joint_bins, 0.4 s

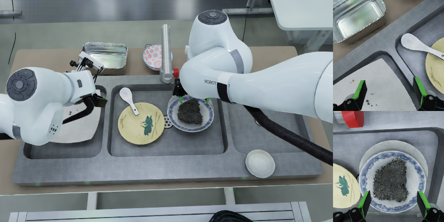R joints 13 4 19 -122 2 124 31, 454 -117 102, -5 4 -100, 0 -100 -3, 81. L joints -21 -16 1 -156 0 172 13, 480 222 115, 47 -20 -86, -51 -86 -8, 80. Camera -4 4 878, 48 -3 -88, -4 -100 2

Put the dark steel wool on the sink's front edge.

128 133 128 134 131 122 134 255 128 128 128 128 128 128 128 255
